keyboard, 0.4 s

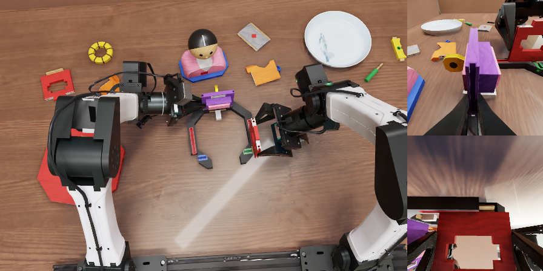R 120 799 270, -69 71 -11, 15 -1 -99, 80. L -19 805 366, 96 27 11, 11 2 -99, 9. Camera 850, -2 94 33, 100 2 0

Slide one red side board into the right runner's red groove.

R> a1 r1 w10 x40 L> d1 s2 e1 x9
